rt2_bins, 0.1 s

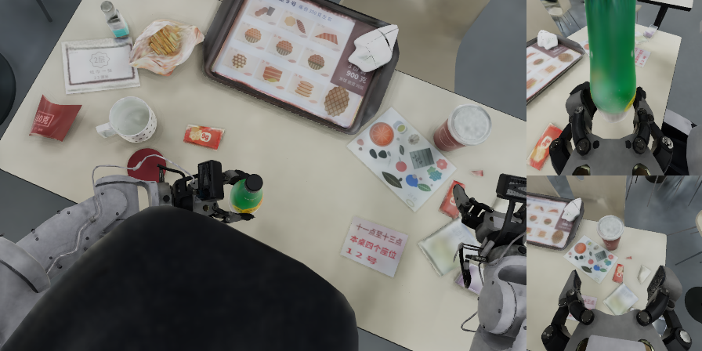R 461 -349 205, 80 20 -57, 25 -97 1, 120. L 266 55 132, 50 -81 -31, -84 -54 6, 67. Camera 186 -19 1031, 15 7 -99, 43 -90 0

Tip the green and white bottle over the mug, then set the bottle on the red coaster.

0 128 128 128 128 128 128 0 129 145 127 122 145 142 198
